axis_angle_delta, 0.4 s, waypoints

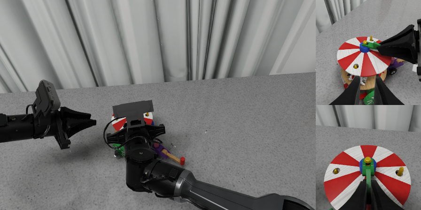R 387 -1 148, 86 11 -51, 12 -99 -1, 4. L 374 116 193, 37 -83 -42, -91 -41 0, 14. Camera 2 -30 654, 66 -7 -75, -10 -99 0

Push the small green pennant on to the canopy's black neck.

right position: 0.4 -0.3 0.1; rotation: 0.23 0.66 -0.72 0.9; gripper: 0.0
left position: 0.0 0.0 0.0; gripper: 1.4
